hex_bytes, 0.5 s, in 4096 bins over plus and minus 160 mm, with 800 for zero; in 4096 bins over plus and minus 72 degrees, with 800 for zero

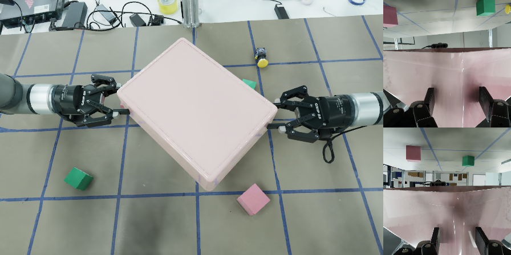R 164 477 239, -100 10 -2, 2 5 -100, 48. L -185 474 291, 99 10 1, -1 -6 100, 58. Camera 692, -4 91 41, 100 5 0

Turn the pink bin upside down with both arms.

BF27FD8A68079927F7F62BF27FB8A37FE98E809D39
